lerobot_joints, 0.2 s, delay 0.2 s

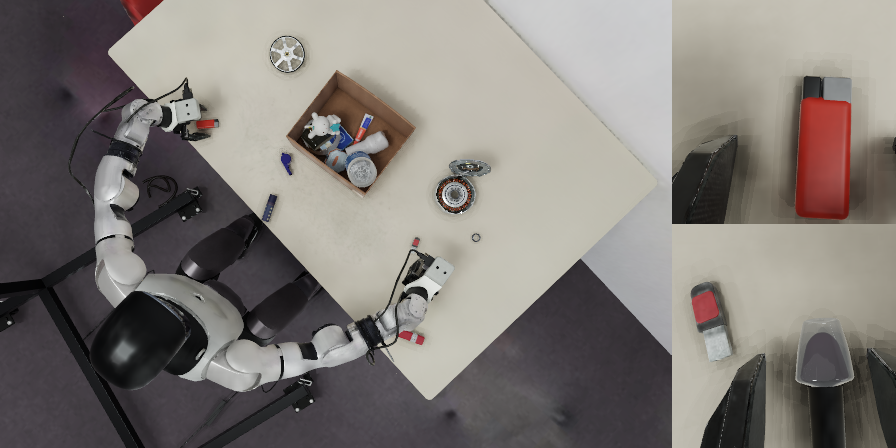R joints -46 -47 5 61 16 37 37, 385 -354 21, 67 4 -74, 3 -100 -3, 46. L joints -47 55 -39 63 -25 5 -64, 345 290 12, 43 -45 -79, -72 -70 1, 63. Camera 295 -150 1186, 4 3 -100, 60 -80 0
{"right_j1.pos": -46.3, "right_j2.pos": -47.3, "right_j3.pos": 4.8, "right_j4.pos": 60.7, "right_j5.pos": 15.8, "right_j6.pos": 36.8, "right_j7.pos": 36.7, "right_grip.pos": 56, "left_j1.pos": -47.2, "left_j2.pos": 55.4, "left_j3.pos": -39.1, "left_j4.pos": 62.6, "left_j5.pos": -25.1, "left_j6.pos": 4.5, "left_j7.pos": -64.1, "left_grip.pos": 76}

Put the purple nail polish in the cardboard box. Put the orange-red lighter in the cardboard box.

{"right_j1.pos": -48.6, "right_j2.pos": -45.6, "right_j3.pos": 6.4, "right_j4.pos": 68.4, "right_j5.pos": 13.4, "right_j6.pos": 31.0, "right_j7.pos": 36.7, "right_grip.pos": 56, "left_j1.pos": -47.5, "left_j2.pos": 54.7, "left_j3.pos": -39.5, "left_j4.pos": 63.2, "left_j5.pos": -24.7, "left_j6.pos": 3.9, "left_j7.pos": -64.3, "left_grip.pos": 75}
